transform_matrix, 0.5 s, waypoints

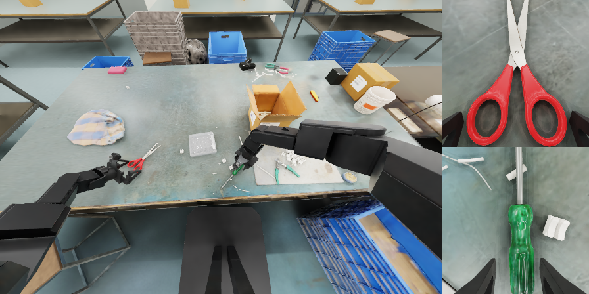R 457 -83 25, -22 21 -95, 69 73 0, 40. L 460 492 14, 60 -38 -71, -54 -84 0, 99. Base. Camera 218 23 637, 50 0 -86, -1 -100 0
right matrix: -0.693 0.687 -0.218 0.457 0.654 0.726 0.212 -0.083 0.304 0.004 -0.953 0.025; gripper: 0.040
left matrix: 0.596 -0.535 0.599 0.460 -0.381 -0.845 -0.376 0.492 0.707 -0.004 -0.707 0.014; gripper: 0.099
base: 0.000 0.000 0.000

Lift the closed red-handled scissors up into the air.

right matrix: -0.695 0.684 -0.219 0.457 0.651 0.729 0.211 -0.080 0.304 0.004 -0.953 0.021
left matrix: 0.595 -0.535 0.599 0.460 -0.380 -0.845 -0.377 0.492 0.708 -0.004 -0.707 0.014
